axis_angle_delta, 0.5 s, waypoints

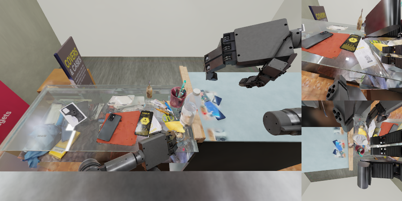R 385 -253 361, 20 -16 -97, -63 -78 0, 61, tips -59 -57 143, -75 -126 141, -52 -147 140, -6 -90 64. L 280 -11 44, 38 37 -85, 73 -68 3, 121, tips -61 50 146, -91 186 128, -69 211 123, -11 105 32. Base. Head 0 50. Camera 58 -1 632, 64 0 -77, 0 -100 0

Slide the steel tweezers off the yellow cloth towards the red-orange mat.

right position: 0.0 0.0 0.0; gripper: 6.3; thumb: 0.0 0.0 0.0; ring: 0.0 0.0 0.0
left position: -0.1 0.0 -0.4; rotation: -0.18 0.81 -0.55 0.5; gripper: 12.3; thumb: 0.0 0.0 0.0; index: 0.0 -0.1 0.0; middle: 0.0 0.0 0.0; ring: 0.0 0.0 0.0
base: 0.0 0.0 0.0
